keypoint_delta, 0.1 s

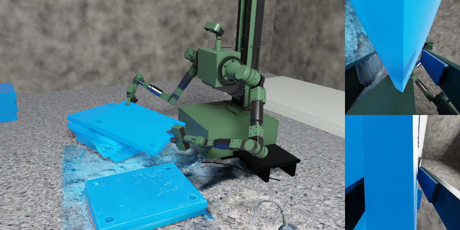R -323 703 2100, -11 41 -90, -1 -91 -41, 54. L -16 790 1775, -59 24 77, -30 -95 7, 63. Camera 965, 0 34 94, 100 0 0

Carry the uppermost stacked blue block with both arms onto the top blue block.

R499500500499463484499540519 L500501500499497501502505500
